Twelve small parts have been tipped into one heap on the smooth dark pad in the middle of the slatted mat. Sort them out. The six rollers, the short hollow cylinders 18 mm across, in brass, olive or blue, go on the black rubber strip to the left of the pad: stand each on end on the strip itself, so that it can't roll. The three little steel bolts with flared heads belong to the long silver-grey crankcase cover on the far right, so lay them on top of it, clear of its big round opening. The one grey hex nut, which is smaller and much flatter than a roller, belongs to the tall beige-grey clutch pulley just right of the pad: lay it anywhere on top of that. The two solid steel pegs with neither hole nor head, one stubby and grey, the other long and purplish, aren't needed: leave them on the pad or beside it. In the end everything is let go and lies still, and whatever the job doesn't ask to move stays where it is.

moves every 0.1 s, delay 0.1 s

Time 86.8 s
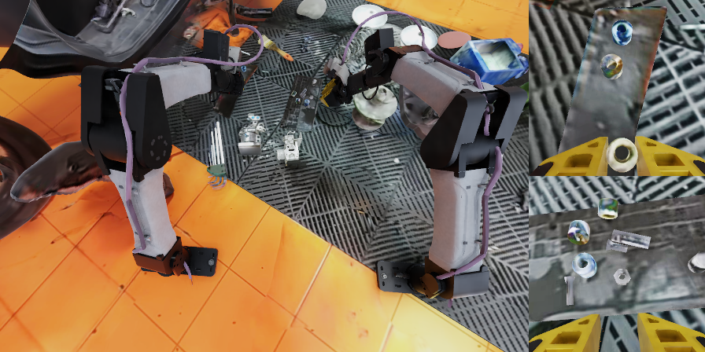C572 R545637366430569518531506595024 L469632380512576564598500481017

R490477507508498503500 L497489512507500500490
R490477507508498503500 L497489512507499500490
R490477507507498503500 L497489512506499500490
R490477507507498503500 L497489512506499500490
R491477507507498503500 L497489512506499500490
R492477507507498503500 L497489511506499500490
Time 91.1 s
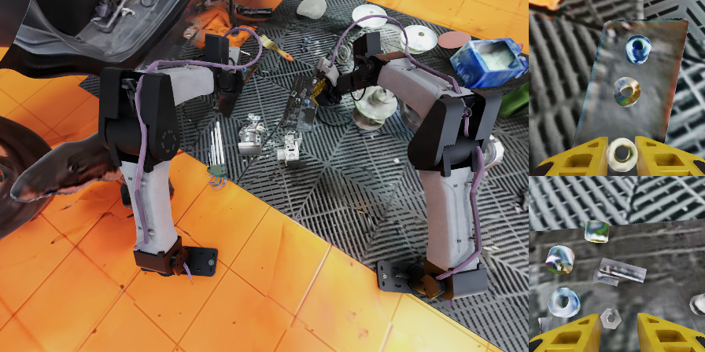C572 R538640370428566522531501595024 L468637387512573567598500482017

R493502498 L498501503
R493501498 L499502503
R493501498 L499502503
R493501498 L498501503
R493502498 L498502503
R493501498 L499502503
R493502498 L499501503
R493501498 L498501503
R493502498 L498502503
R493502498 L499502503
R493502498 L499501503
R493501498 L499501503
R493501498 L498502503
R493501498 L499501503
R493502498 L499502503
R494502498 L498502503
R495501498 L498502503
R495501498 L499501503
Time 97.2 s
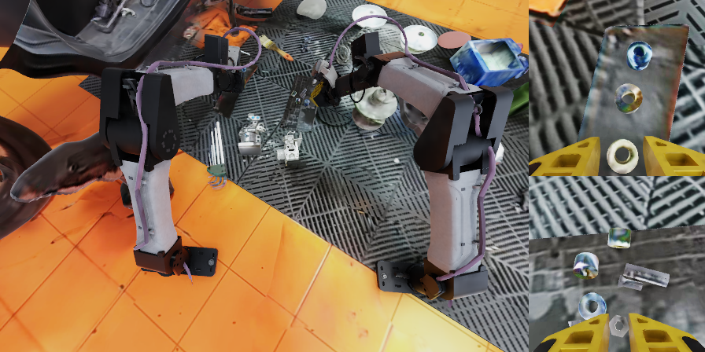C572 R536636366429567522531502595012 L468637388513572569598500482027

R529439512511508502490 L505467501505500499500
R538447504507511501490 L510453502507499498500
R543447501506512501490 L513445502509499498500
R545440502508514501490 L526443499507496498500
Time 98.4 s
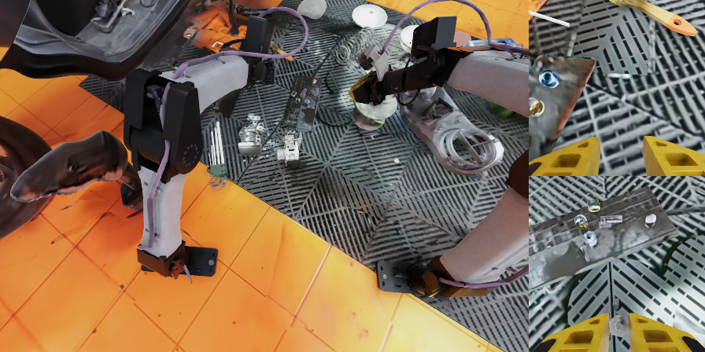C572 R561619355439569539558504582012 L493623383506570571600499492027

R536459485509513500490 L531489478499488501500
R531458494511510500490 L525491482499490501500
R530458494512511500490 L528494478499491501500
R530462491511511500490 L526496475499490502500
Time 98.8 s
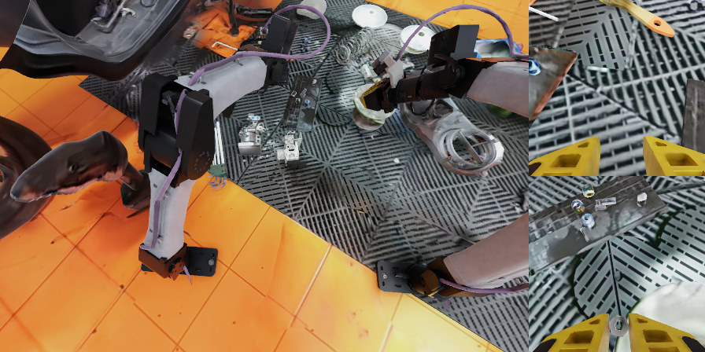C572 R568618349443570544565505576012 L503621379501571571600500499027

R533467482509513500490 L527494473500489502500
R528465491510510500490 L518493481501490502500
R528467492511511500490 L521492477502491502500
R527470490511511500490 L522492474503490502500
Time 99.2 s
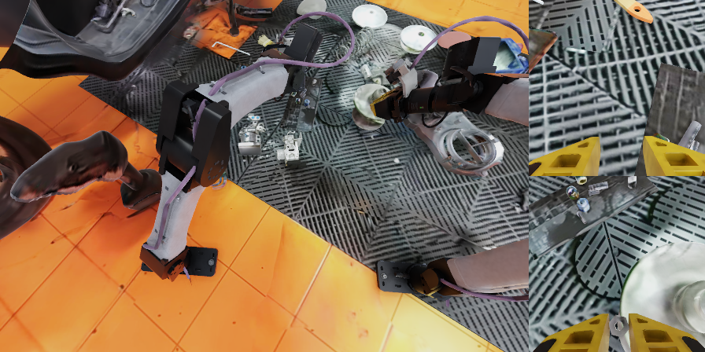C572 R574618341447570548571506570012 L512621372496571570600501505027

R530475482510513500490 L526492471504490502500
R526472490510510499490 L518492478503491502500
R524476503511509499490 L517499481503492502500
R521480511512507499490 L513504486503493502500
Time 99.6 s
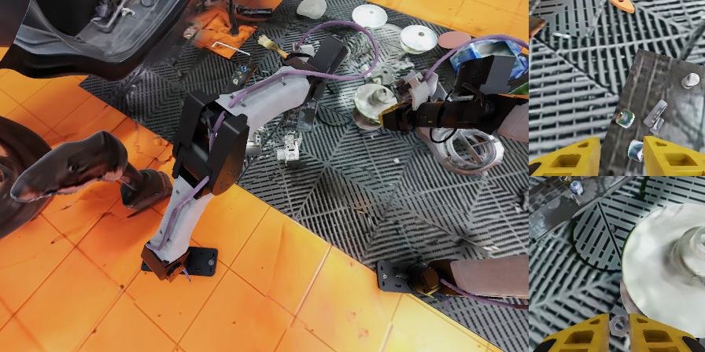C572 R579619334451570552577507563012 L521621366492569572599502510027

R521487510511507499490 L510507488503493502500
R520488509510507499490 L509507489503494502500
R518486511509506499490 L507502491503494501500
R516484514509505499490 L507498493503496501500
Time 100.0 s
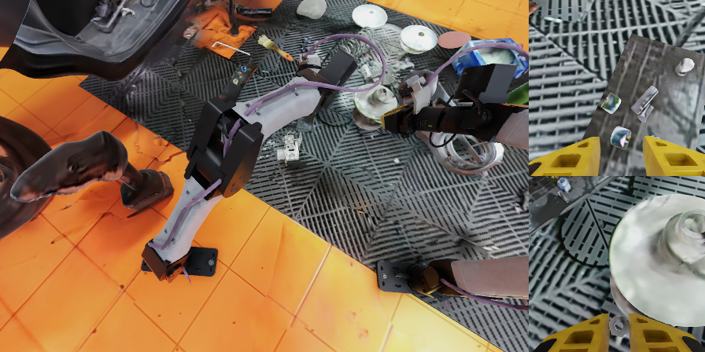C572 R582622334454569555580506560012 L525626363488568572599503514027

R515485515509504499490 L506497496503497501500
R514487515508503499490 L503497498502497501500
R514488514507503499490 L502500498502497501500
R513487515507503499490 L502500498502497501500
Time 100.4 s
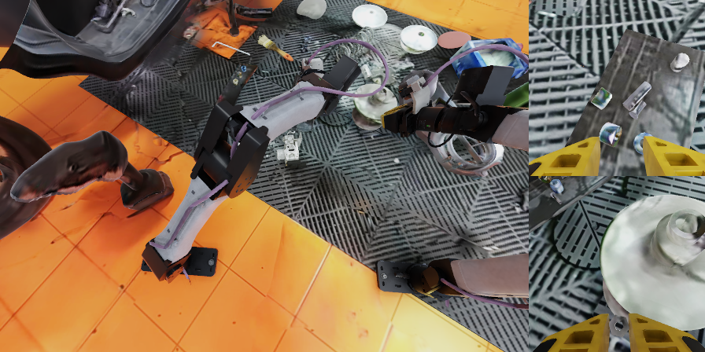C572 R583623335454569556581505559012 L527628363487567573599502516027

R513485516508503498490 L502500497
R513481515509503498490 L502497498
R513478515509503498490 L502493497
R512477514509503499490 L502491497
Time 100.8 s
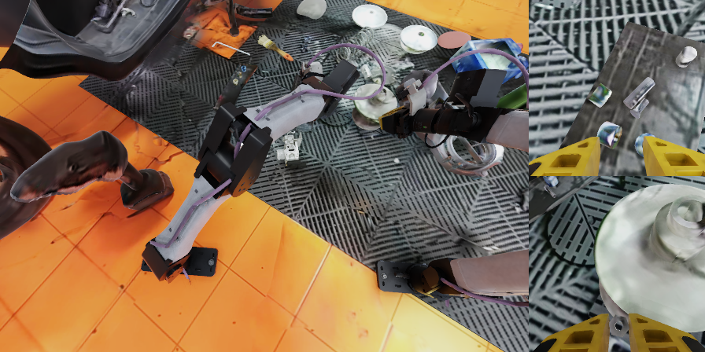C572 R583626336455569556581506558012 L527631363485567572599503517027

R512477513508503499490 L502489497
R512477513508502499490 L502489497
R512477513508502499490 L503489497
R512477513508502499490 L503489497
R512477513508502499490 L502489497
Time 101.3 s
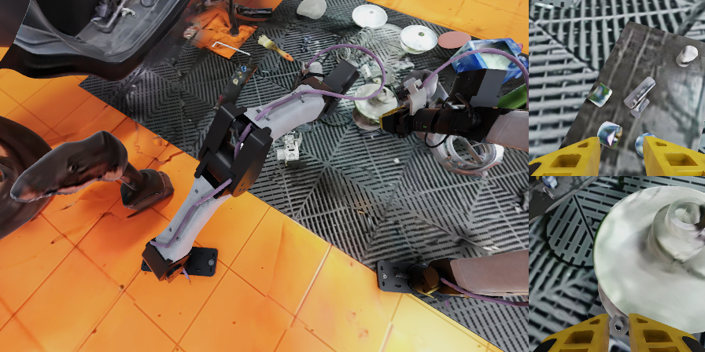C572 R583626336455569556581505558012 L527631363485567572599503517027

R512477513509502499490 L502491497
R512477513509502499490 L502491496
R510478512508502499490 L502491496
R507479510507501499490 L502491496
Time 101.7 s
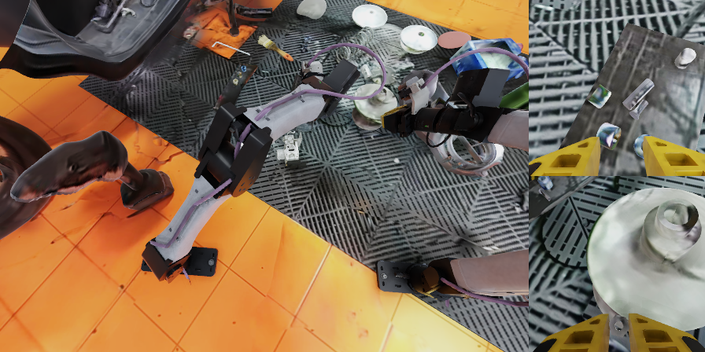C572 R584625337456569557582505557012 L527630364486567573599503517027

R506479510507501499490 L502491496
R506479510507501499490 L502491496
R506480509507501499490 L502492497
R506480509507501499490 L501493498
